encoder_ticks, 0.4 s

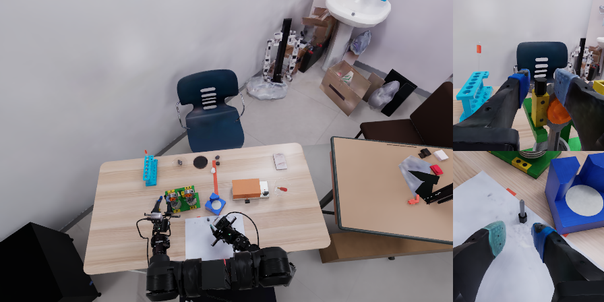R joints -1 20 -51 76 12 -3 0, 244 25 60, 63 59 -50, 68 -73 0, 24. L joints -5 -19 1 43 -7 -20 -59, 362 237 172, 95 -17 26, -17 -98 0, 22. Camera -42 -37 1251, 50 -3 -87, -11 -99 -2
2036,2278,1470,2917,2189,2015,2047,24,1989,1832,2056,2533,1971,1823,1382,22

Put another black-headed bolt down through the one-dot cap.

2070,2233,1465,2833,2186,2025,2075,24,2101,1817,2029,2644,1949,1821,1388,22
